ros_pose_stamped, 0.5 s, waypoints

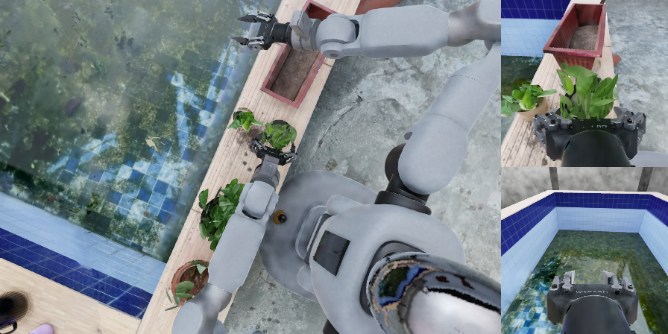R 496 -447 240, 87 7 -48, 8 -100 0, 55. L 275 -245 51, 6 -71 -70, -100 -9 0, 100. Camera 279 -39 1370, 3 -6 -100, -92 -39 0
right_pose: {position: {x: 0.4963, y: -0.4471, z: 0.2405}, orientation: {x: -0.859, y: -0.034, z: -0.510, w: 0.022}}
right_gripper: {position: 0.0550}
left_pose: {position: {x: 0.2751, y: -0.2448, z: 0.0507}, orientation: {x: 0.679, y: -0.624, z: 0.287, w: 0.261}}
left_gripper: {position: 0.0999}

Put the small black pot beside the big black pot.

right_pose: {position: {x: 0.4961, y: -0.4470, z: 0.2406}, orientation: {x: -0.859, y: -0.033, z: -0.510, w: 0.022}}
right_gripper: {position: 0.0543}
left_pose: {position: {x: 0.2786, y: -0.2593, z: 0.0311}, orientation: {x: 0.681, y: -0.623, z: 0.285, w: 0.259}}
left_gripper: {position: 0.1001}
